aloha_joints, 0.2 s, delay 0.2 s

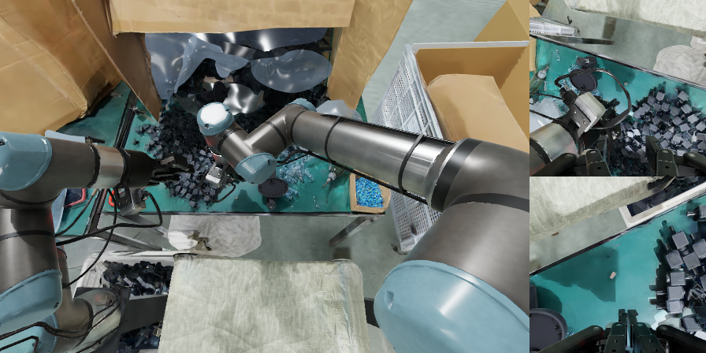R joints 133 -54 83 -119 -90 67, 412 94 48, -1 0 -100, 41 91 -1, 5. L joints 30 -114 136 -142 -83 -75, 348 199 230, 35 -37 -86, -20 86 -46, 47. Camera 102 -32 742, 42 5 -91, 2 -100 -4
[0.521, -1.989, 2.371, -2.481, -1.448, -1.313, 0.54, 2.325, -0.937, 1.451, -2.076, -1.570, 1.177, 0.06]

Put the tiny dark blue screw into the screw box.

[0.521, -1.989, 2.371, -2.481, -1.448, -1.313, 0.54, 2.325, -0.944, 1.448, -2.072, -1.569, 1.178, 0.00]
